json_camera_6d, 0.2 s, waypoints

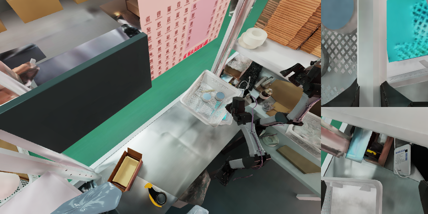R 868 -219 1004, 17 -59 79, 85 50 20, 87. L 509 -12 1090, 31 -40 86, 71 70 8, 12. Camera 1260, -1 -51 -86
{"right": {"position": [0.868, -0.219, 1.004], "rotation": [0.506, -0.634, -0.585, 0.846, 0.496, 0.195], "gripper": 0.087}, "left": {"position": [0.509, -0.012, 1.090], "rotation": [0.638, -0.584, -0.501, 0.706, 0.704, 0.078], "gripper": 0.012}}

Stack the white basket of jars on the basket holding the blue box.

{"right": {"position": [0.868, -0.219, 1.004], "rotation": [0.506, -0.632, -0.587, 0.846, 0.496, 0.195], "gripper": 0.087}, "left": {"position": [0.539, -0.041, 1.119], "rotation": [0.604, -0.693, -0.393, 0.787, 0.598, 0.154], "gripper": 0.000}}
